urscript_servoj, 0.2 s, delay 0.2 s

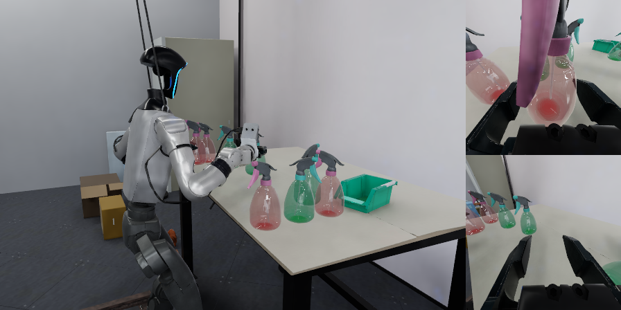R joints -19 -37 -4 -32 42 35 20, 314 -83 162, 73 68 -9, 68 -73 0, 51. L joints 18 34 46 -10 -38 11 -49, 226 311 110, 94 -31 -14, -31 -95 1, 72. Camera -276 -1116 409, 42 88 -22, 90 -43 0
servoj([-0.3242, -0.6468, -0.0661, -0.5537, 0.7373, 0.6188, 0.3535]) # right
rq_move(96) # right
servoj([0.3107, 0.5899, 0.7974, -0.1696, -0.6704, 0.1981, -0.8639]) # left
rq_move(30) # left

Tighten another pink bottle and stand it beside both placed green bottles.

servoj([-0.5921, -0.6975, 0.0898, -0.2940, 0.7611, 0.5226, 0.7949]) # right
rq_move(94) # right
servoj([0.0985, 0.6935, 0.4708, -0.3145, -0.6481, 0.2889, -0.8955]) # left
rq_move(157) # left
